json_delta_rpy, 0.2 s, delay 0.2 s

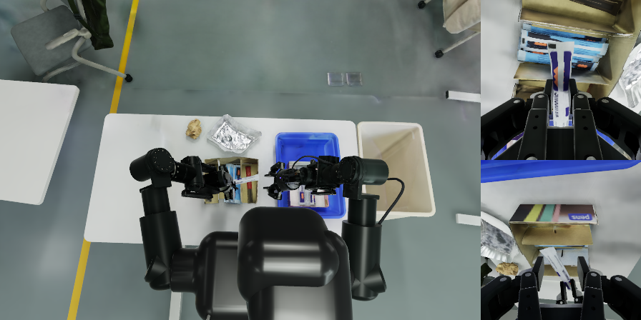R 307 -37 201, 13 46 -88, -99 8 -10, 44. L 306 109 160, 20 -14 -97, 96 25 16, 20. Camera 34 57 1351, 30 1 -95, 4 -100 0

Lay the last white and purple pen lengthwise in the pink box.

{"right": {"position": {"x": 0.5, "y": 12.3, "z": -5.3}, "rotation": {"roll": 0.8, "pitch": -0.8, "yaw": 3.3}}, "left": {"position": {"x": 0.5, "y": 1.8, "z": -0.7}, "rotation": {"roll": 0.1, "pitch": 0.1, "yaw": 0.3}, "grip": 0.00}}
